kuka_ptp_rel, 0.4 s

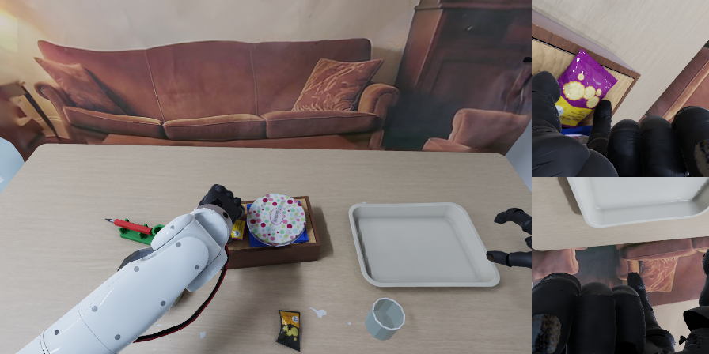R joints -134 -51 126 -112 -33 -10 6, 378 -448 190, 47 62 -63, -85 52 -12, 66, tips -14 -109 197, -8 -190 202, -6 -136 119, 4 -134 105, 26 -135 103. L joints 69 -67 -45 -98 99 1 -46, 501 84 90, 7 -1 -100, 98 -20 7, 54, tips 2 121 197, 9 188 196, -1 143 106, 14 142 90, 39 133 86. Camera 89 -14 686, 69 0 -73, -1 -100 -1

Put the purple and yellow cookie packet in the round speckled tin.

R: GRIP(66.8)
L: PTP_REL {A1 0.05, A2 -0.51, A3 0.24, A4 0.49, A5 0.44, A6 0.38, A7 0.19}
L: GRIP(0.0)
L: SET_thumb({thumb_x 4.5, thumb_y 3.6, thumb_z -1.2})
L: SET_index({index_x 3.4, index_y -5.1, index_z -2.1})
